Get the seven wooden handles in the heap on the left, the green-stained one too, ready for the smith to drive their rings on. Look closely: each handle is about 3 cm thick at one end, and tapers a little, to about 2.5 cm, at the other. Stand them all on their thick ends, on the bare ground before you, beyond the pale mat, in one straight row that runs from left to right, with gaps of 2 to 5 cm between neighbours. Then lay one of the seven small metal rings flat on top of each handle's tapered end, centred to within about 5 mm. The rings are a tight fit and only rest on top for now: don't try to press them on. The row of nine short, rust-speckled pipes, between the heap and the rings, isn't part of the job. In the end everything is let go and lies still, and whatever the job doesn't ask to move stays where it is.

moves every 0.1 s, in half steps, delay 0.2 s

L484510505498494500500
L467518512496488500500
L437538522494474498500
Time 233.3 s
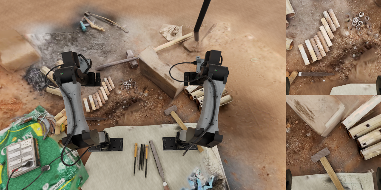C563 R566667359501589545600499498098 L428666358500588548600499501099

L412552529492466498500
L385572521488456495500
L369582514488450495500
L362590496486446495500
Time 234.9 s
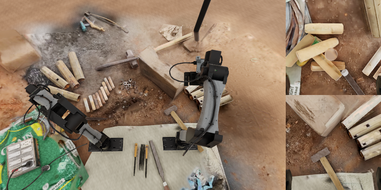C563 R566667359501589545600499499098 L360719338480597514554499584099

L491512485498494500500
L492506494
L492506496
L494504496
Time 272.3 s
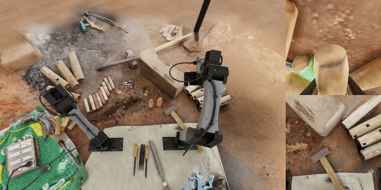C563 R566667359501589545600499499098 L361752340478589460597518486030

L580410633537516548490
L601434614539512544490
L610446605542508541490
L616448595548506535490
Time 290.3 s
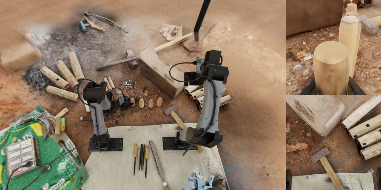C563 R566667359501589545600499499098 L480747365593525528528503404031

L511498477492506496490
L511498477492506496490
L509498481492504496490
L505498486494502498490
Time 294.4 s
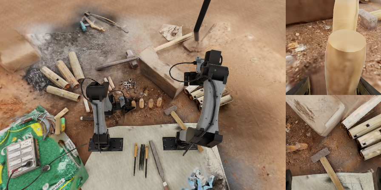C563 R566667359501589545600499499098 L480754364592527528529499404053

L505484490502508492500
L494482492502506492500
L482482493502504494500
L470480492504502496500
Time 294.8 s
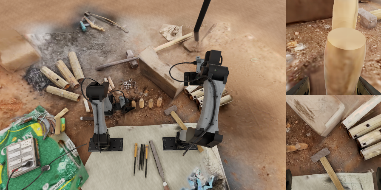C563 R566667359501589545600499499098 L481754362593526525527497404054

L458472499512502499500
L453458515516500501500
L450448529520498503500
L437440550506490504500
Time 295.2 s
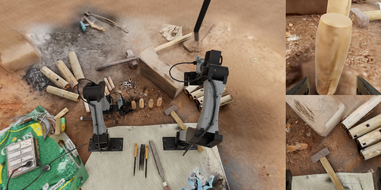C563 R566667359501589545600499499098 L475754359593528523528485405054

L424440564492480506500
L407446577476470507495
L399456578459464510495
L393466574447458509500
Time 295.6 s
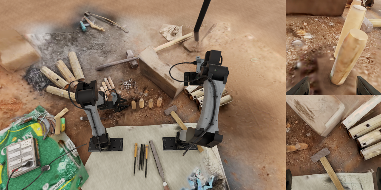C563 R566667359501589545600499499098 L465747366591531527536473411052

L392470568441452508500
L388474557438448504500
L387476551432444502500
L383476543432442500500
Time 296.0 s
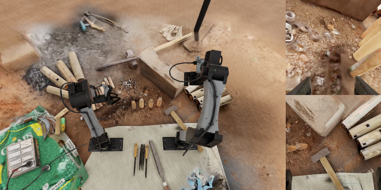C563 R566667359501589545600499499098 L449743376583543535555448434049

L384476537432440500500
L382478529432436498500
L380482523432434496500
L381484513432430494500
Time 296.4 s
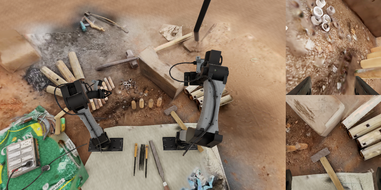C563 R566667359501589545600499499098 L431740382573556540567430475049

L379488507432428494500
L382494497432426492500
L382496491432424490500
L383504481433422488500
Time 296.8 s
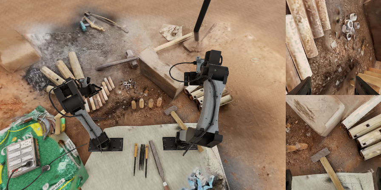C563 R566667359501589545600499499098 L411736384559568543564428527049

L383506475435420488500
L386506469439418488500
L386504465440418490500
L388506457441416488500
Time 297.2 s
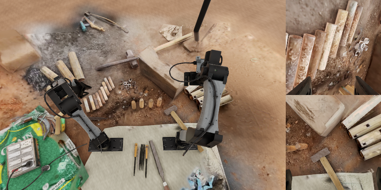C563 R566667359501589545600499499098 L396735381549577542544437564049

L389506453443414489500
L389508445444412491500
L391508441446410491500
L394510434448410491500
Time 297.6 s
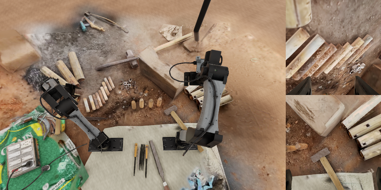C563 R566667359501589545600499499098 L379733376537585538509457590049

L396512428448408491500
L399514422450408493500
L401516418452406495500
L407524414454408495500
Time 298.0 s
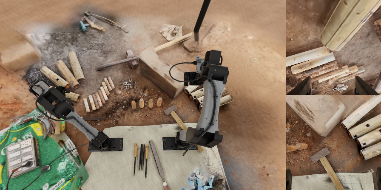C563 R566667359501589545600499499098 L364733366526591531467478592049

L413530411456410495500
L429548416462424496500
L443560422468436498500
L462560440476458499500
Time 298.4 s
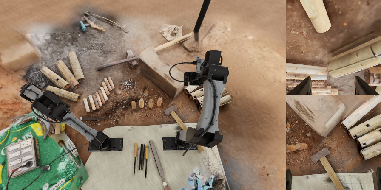C563 R566667359501589545600499499098 L350737354517596523428496570049

L479558453482474499500
L496548464486486497500
L502536470488490495500
L502526474490492495500
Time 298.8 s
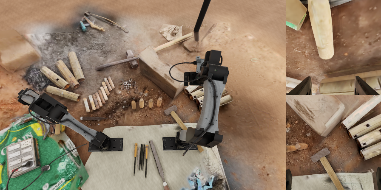C563 R566667359501589545600499499098 L346742350513597520421498561049

L501522476490494497500
L501522476490494497500
L501522476490494497500
L499518480492494498500
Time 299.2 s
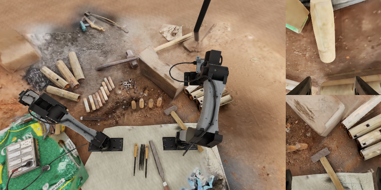C563 R566667359501589545600499499098 L346743350513597519420499561049

L499512486494496498500
L500506494
hold
hold
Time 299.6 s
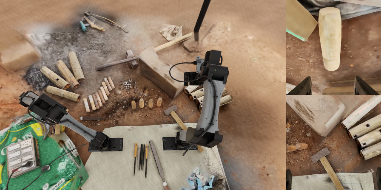C563 R566667359501589545600499499098 L346746347514598516419502559049

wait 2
L506514500500502502500
L510530503
L514538501496502502500
L510534505
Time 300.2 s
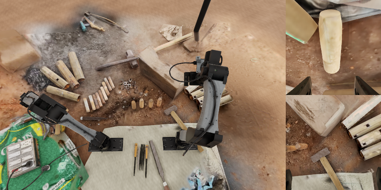C563 R566667359501589545600499499098 L347748347514598516419502558049

L508530504
L510528507
L510524509
L509522511
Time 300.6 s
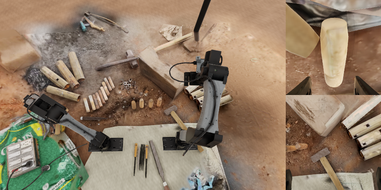C563 R566667359501589545600499499098 L347753346513598515418502558049

L509522511
L509522511
L509522511
L509522511
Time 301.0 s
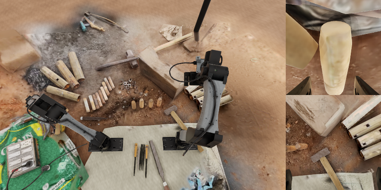C563 R566667359501589545600499499098 L347757346512598515418502558049

L509522513
L507522514
L507516512
L505508510
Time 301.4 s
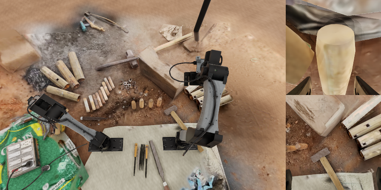C563 R566667359501589545600499499098 L348760347513598514418502558049

L503502510
L503500510
L503500510
L503500510
L504500508
L502500504
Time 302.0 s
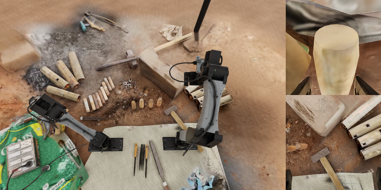C563 R566667359501589545600499499098 L348761347513598514419503558049

hold
hold
hold
L500500500500500500467
L500500500500500500467
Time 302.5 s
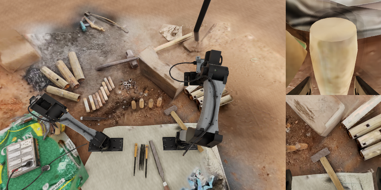C563 R566667359501589545600499499098 L348761348513598514419502559049

L500500500500500500484
L502500498500500500486
L502500500500500500486
L502500500500500500486
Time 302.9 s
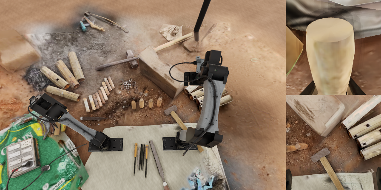C563 R566667359501589545600499499098 L348761348513598514419502559030

L494480504
L485460509
L487424519504506502490
L484398533510514507490
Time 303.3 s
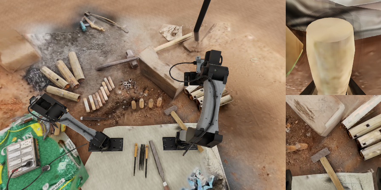C563 R566667359501589545600499499098 L349760348515598513419505559030

L511392551519536511490
L526384572533558516490
L549388585543576519490
L571402586547586517490
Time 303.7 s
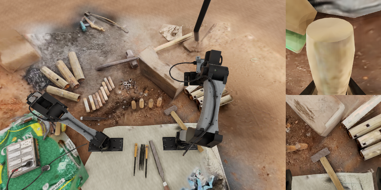C563 R566667359501589545600499499098 L351752352517598513427503568030

L583428581551590515490
L585440579553592515490
L588444573555592515490
L588444575557594519490
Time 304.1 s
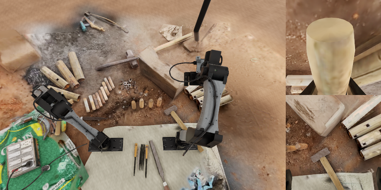C563 R566667359501589545600499499098 L365745363521595524461486591030

L590444572561592520490
L594444568563592522490
L597448560563590522490
L599448554565590522490
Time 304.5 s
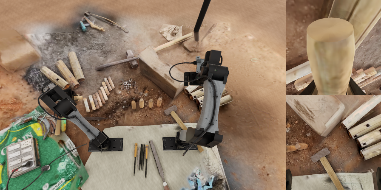C563 R566667359501589545600499499098 L380744372529589534505463593030

L601450548567588522490
L604450542571588522490
L606452536573586520490
L608450533575586521490
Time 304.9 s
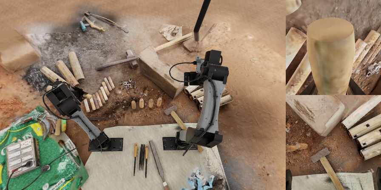C563 R566667359501589545600499499098 L397745377539582542545444569030

L609452523577584521490
L611450517579582521490
L612452509581580521490
L612452505583578519490
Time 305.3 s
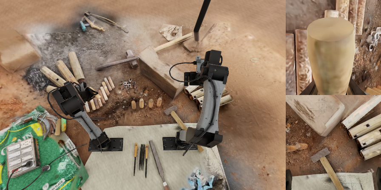C563 R566667359501589545600499499098 L414745379551573546571434526030

L611454495585576517490
L611454487585574515490
L610456477587572513490
L610456473589572513490
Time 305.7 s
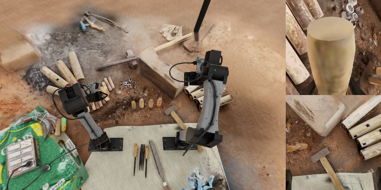C563 R566667359501589545600499499098 L432746376563562547577441476030

L608460462591570512490
L607462456594568510490
L601474448590562505490
L598484444586558501490
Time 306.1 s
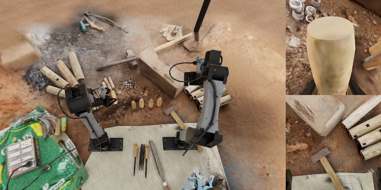C563 R566667359501589545600499499098 L450747369574550545564465432030

L577502453560544496490
L558520461535530492490
L535514482521518491490
L525508491513512491490
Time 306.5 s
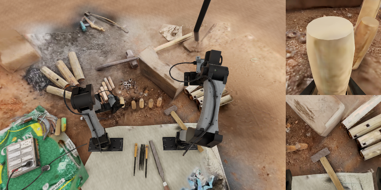C563 R566667359501589545600499499098 L462750362582539542547496412030

L516496497509508490490
L512488497505506490490
L510482497505506490490
L508482500504506492490
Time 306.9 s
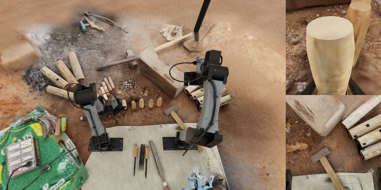C563 R566667359501589545600499499098 L464753361583537541544498410030

L508480500506506492490
L508480500506506492490
L506482502506504492490
L504486502504504494490
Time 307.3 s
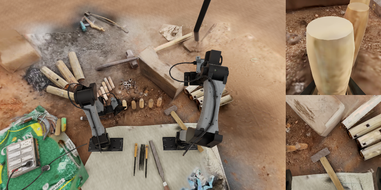C563 R566667359501589545600499499098 L465753361584536540544497410030

L502490502
L500494504
L498494508
L498496508
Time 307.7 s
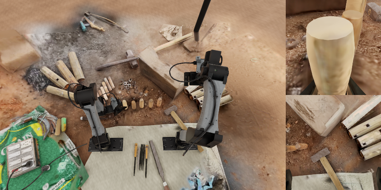C563 R566667359501589545600499499098 L465752360586533538542496409030

L498496508
L498496506
L498498506
L498498504
